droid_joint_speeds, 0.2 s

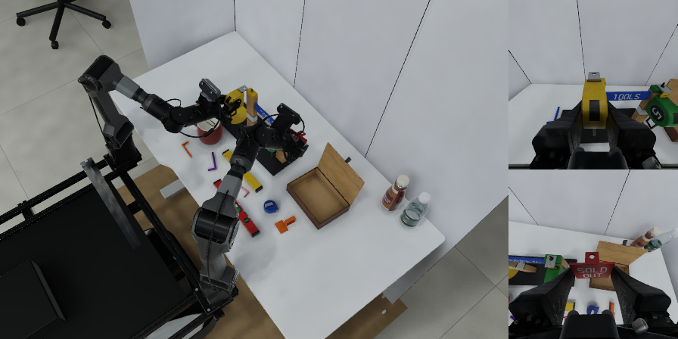R joints 37 88 -81 -32 53 36, 386 -151 249, 72 -1 -69, 11 -99 12, 61. L joints -60 84 -54 -95 -58 70, 335 105 216, 95 5 -32, 5 -100 -1, 30. Camera -151 -672 1291, 31 42 -85, 81 -59 0

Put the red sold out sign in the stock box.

[-0.28, -0.07, 0.00, 0.28, 0.02, -0.43, 0.80, 0.04, 0.08, -0.08, 0.01, 0.02, -0.01, 1.00]
